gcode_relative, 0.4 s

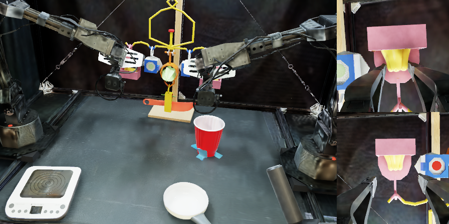R 164 -128 253, 86 -7 -51, 7 100 -3, 62. L 251 160 235, 85 -7 -52, 11 99 3, 31. Camera -808 -98 618, 88 9 -47, 12 -99 4

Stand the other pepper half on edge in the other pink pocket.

T1 G91 G1 X0.0 Y0.0 Z0.0 A0.0 B0.0 C0.0 S62.8
T2 G91 G1 X0.7 Y0.6 Z0.0 A-0.2 B0.0 C0.3 S55.1
